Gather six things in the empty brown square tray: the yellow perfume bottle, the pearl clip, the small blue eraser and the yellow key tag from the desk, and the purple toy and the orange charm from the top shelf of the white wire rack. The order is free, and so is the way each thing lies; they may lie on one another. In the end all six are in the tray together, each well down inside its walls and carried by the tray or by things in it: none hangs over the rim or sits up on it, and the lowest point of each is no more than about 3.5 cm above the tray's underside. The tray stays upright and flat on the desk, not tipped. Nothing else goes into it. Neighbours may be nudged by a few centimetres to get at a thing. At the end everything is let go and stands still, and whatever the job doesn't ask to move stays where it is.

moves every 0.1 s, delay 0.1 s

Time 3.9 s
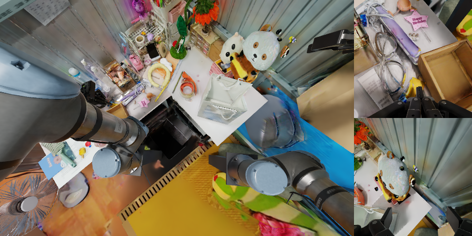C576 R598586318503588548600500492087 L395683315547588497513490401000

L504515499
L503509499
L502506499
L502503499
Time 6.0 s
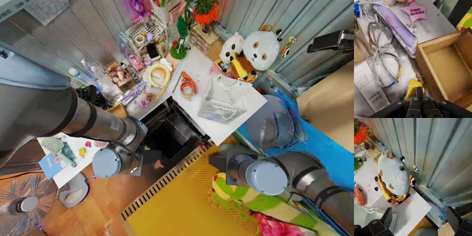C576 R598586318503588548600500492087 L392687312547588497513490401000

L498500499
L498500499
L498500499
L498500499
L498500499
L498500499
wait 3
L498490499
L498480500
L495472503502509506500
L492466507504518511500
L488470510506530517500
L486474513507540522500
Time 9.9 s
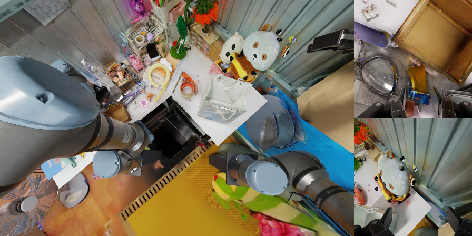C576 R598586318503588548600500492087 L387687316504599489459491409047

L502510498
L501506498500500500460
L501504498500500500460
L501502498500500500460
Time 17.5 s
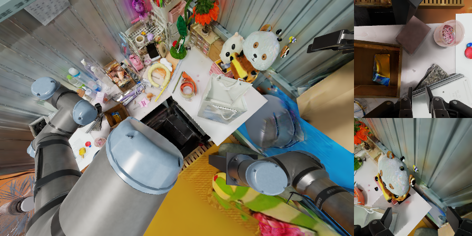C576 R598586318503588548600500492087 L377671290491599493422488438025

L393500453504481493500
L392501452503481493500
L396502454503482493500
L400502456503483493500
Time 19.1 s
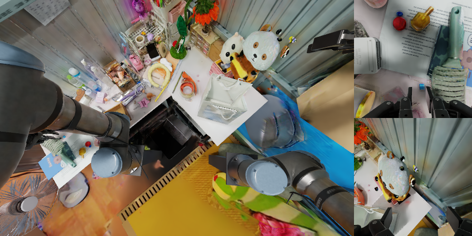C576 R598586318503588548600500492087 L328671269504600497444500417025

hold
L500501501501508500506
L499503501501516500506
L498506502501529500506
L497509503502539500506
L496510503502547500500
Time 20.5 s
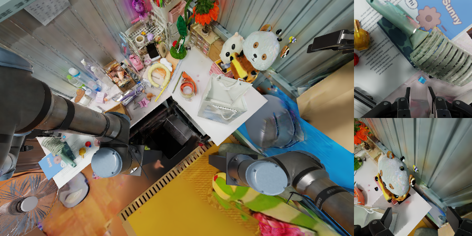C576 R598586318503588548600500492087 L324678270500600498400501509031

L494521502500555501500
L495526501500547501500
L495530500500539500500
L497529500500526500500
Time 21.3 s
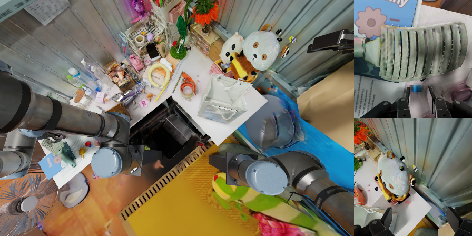C576 R598586318503588548600500492087 L322689270498600498420500560031

L501506500
L501503500500501500469
L501502500500500500469
L501501500500500499469
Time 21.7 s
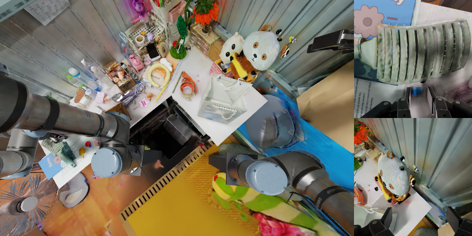C576 R598586318503588548600500492087 L322690270498600498421499561031

hold
L500500500500500500475
L500500500500500500486
L499500500500500500486
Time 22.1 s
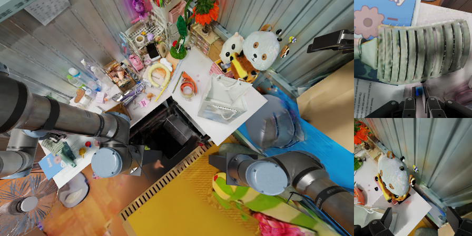C576 R598586318503588548600500492087 L322690270498600498421499561014

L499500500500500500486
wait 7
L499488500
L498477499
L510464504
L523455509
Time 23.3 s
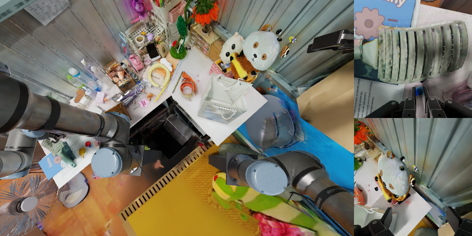C576 R598586318503588548600500492087 L322687270498600498421500561014

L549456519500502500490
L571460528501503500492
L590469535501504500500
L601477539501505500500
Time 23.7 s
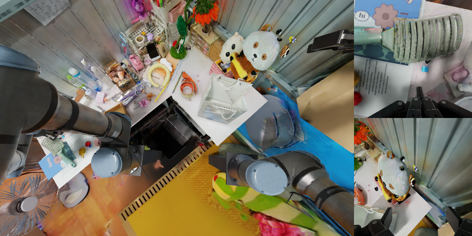C576 R598586318503588548600500492087 L334676275498600498422500562000

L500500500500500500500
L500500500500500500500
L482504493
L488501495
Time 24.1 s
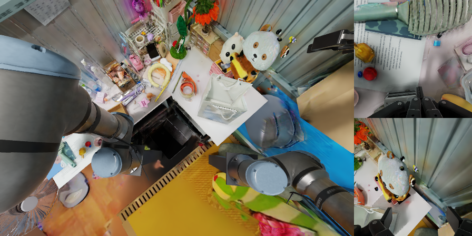C576 R598586318503588548600500492087 L341675278498600499422500563000

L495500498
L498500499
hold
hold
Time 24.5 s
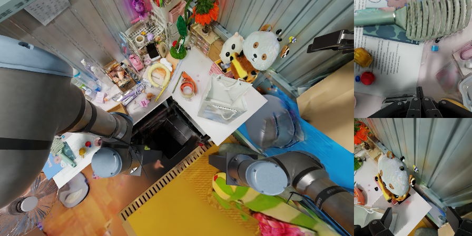C576 R598586318503588548600500492087 L340675278498600499422499563000

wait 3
L491503497500502500524
L483506493501504499524
L470510488501508498524
L459513485502510498524
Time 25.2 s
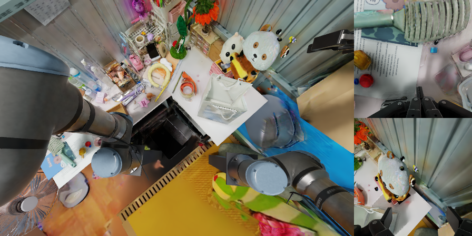C576 R598586318503588548600500492087 L338676276498600499423500564008

L454519483502512498517
L452525482502512498500
L460529485501510498500
L469531488501507499500
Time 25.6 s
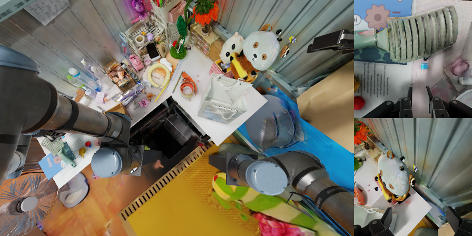C576 R598586318503588548600500492087 L327681272500600500430500571025

L480528492501505499500
L489525496
L494520498
L497515499
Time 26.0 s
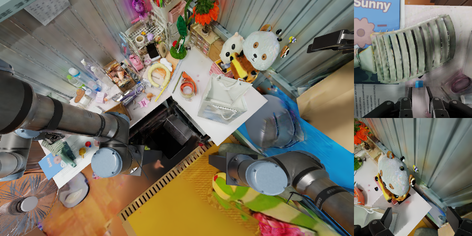C576 R598586318503588548600500492087 L322687270501600501433500574025

L499511500
L500508500
L500505500
L501503500
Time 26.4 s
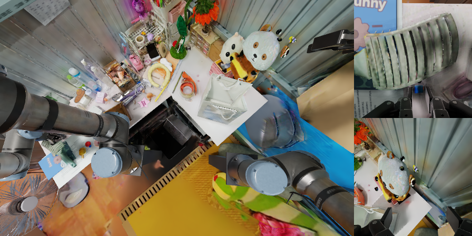C576 R598586318503588548600500492087 L322690270501600501433500574025

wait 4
L501501501
L501502501
hold
hold
L500500500
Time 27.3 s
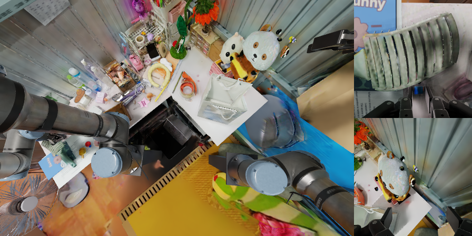C576 R598586318503588548600500492087 L322690270501600501433500574025

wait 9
L498500502
L497499504
L495499506
L494500508
L494500508
L494500508
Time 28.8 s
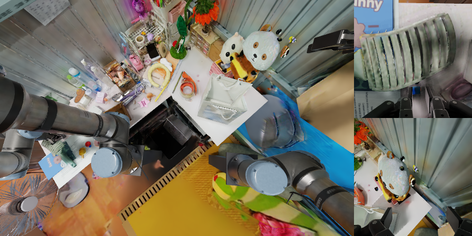C576 R598586318503588548600500492087 L320690272501600501433500574025

L500500500
L500500500
hold
hold
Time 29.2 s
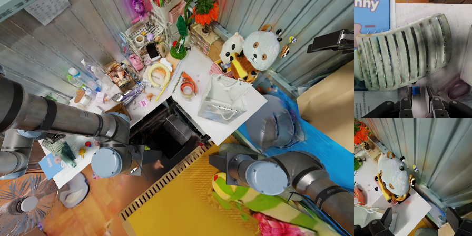C576 R598586318503588548600500492087 L320690272501600501433500574025

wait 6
L501499499
hold
L501498500499508500495
L502498500499516501495
L503498501499524501495
L503499503499530501490
L503499504499531501500
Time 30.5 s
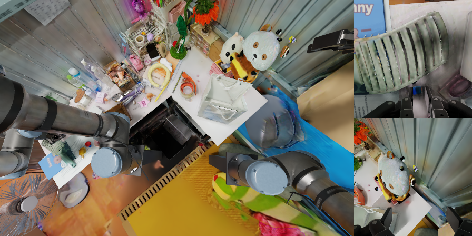C576 R598586318503588548600500492087 L321690272501600501444500583020

L503499505499530501500
L503499506500524500500
L503499506500519500504
L502499505500512500500
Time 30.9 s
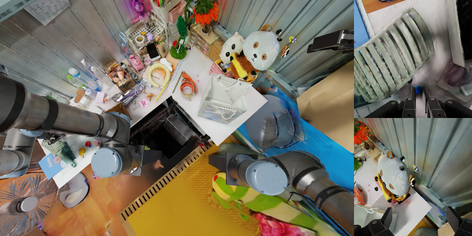C576 R598586318503588548600500492087 L321690273500600500465500594015

L502499504500507500500
L501498502500504500500
L501497501
L501488500
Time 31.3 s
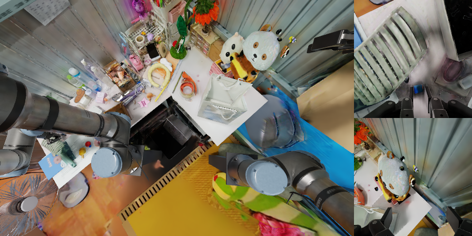C576 R598586318503588548600500492087 L322690273500600500470500596022

L500479500
L500474501500490500505
L499471501500478500505
L499476501500461501505
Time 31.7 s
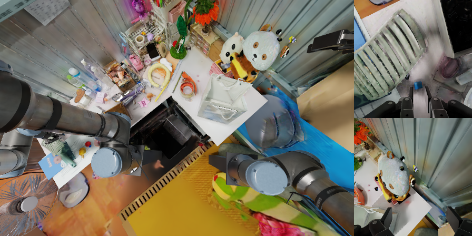C576 R598586318503588548600500492087 L322686273501600500467500594022

L499482501500448501505
L499489501500438501500
L498494501500433500500
L498497501500430500500
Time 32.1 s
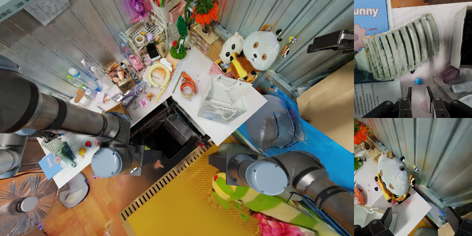C576 R598586318503588548600500492087 L322682274500600500430500571027

L498499500500428500500
L498501500500428500500
L498503499500428500500
L498504499500434500500
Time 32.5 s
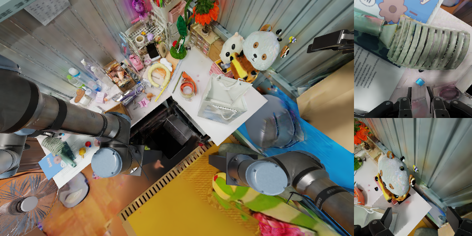C576 R598586318503588548600500492087 L321682274500600500402500519027

L498504499500440500500
L498503499500452500500
L499502499500463500500
L500501500500476500500
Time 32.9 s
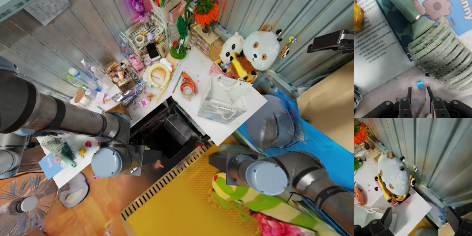C576 R598586318503588548600500492087 L321683273500600500404500472027

L500501500500486500500
L500500500500493500500
L500500500500496500500
hold
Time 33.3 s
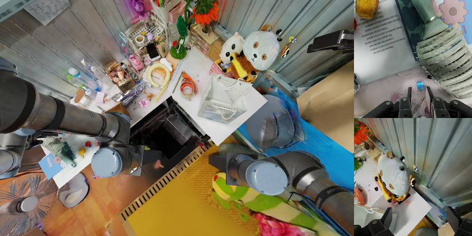C576 R598586318503588548600500492087 L321683273500600500408500461027

hold
hold
hold
L499502500500497500494
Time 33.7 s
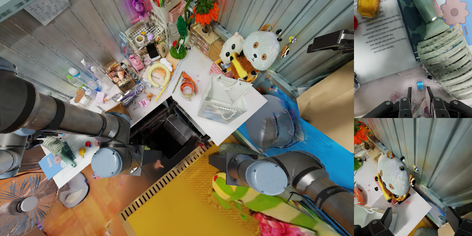C576 R598586318503588548600500492087 L321683273500600500409500459027

L498504501500493500494
L497508501500490500494
L496511501500487500490
L496514501500490500500
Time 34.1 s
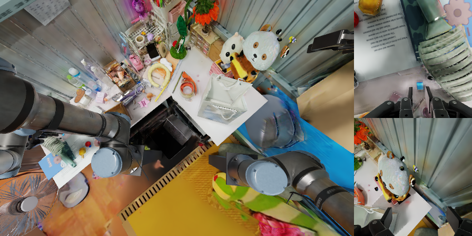C576 R598586318503588548600500492087 L320684273500600500411500454021

L497517501500493500500
L499516501500496500500
L500514501
L500510501
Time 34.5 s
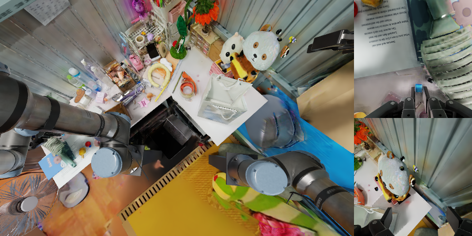C576 R598586318503588548600500492087 L320688273500600500414500448017

L500507501
L500504500500500500484
L500503500500500500484
L500502500500500500484
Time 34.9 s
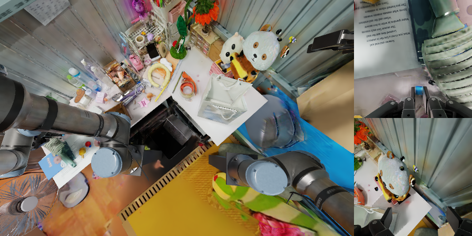C576 R598586318503588548600500492087 L320690273500600500415500448017

hold
L500501501500501500490
L500500501500501500490
L500500500500501500489
L499489500
L498478500
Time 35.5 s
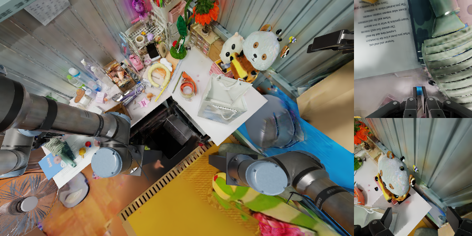C576 R598586318503588548600500492087 L320690273500600500414500448011

L508465503500497500490
L518455507500494501490
L541456515501486500490
L561460523502480500490
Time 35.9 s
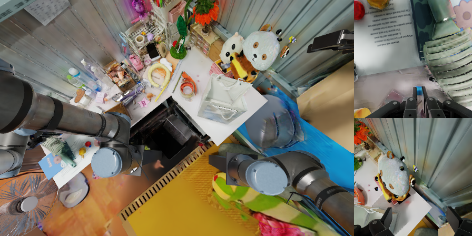C576 R598586318503588548600500492087 L322682274500600500416500446011

L578469528502474500490
L589476532503471500490
L594482534503469499490
L597487535503468499490
